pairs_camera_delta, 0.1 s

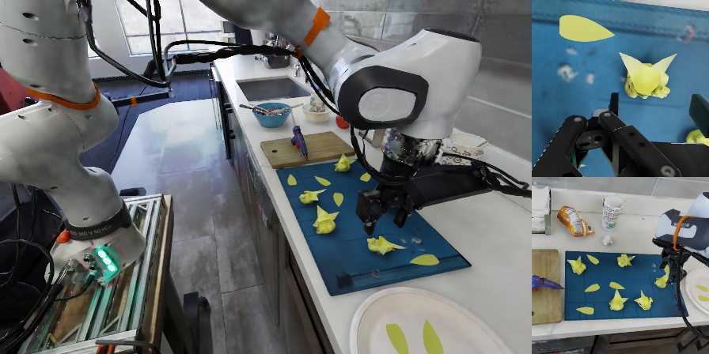R 239 100 527, 1 82 57, -96 17 -22, 69. Camera 451, -4 -83 -55

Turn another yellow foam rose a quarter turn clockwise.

position x=+1 y=+4 z=-2 rotation rx=-1.1 ry=-0.6 rz=-1.6 grip=-1
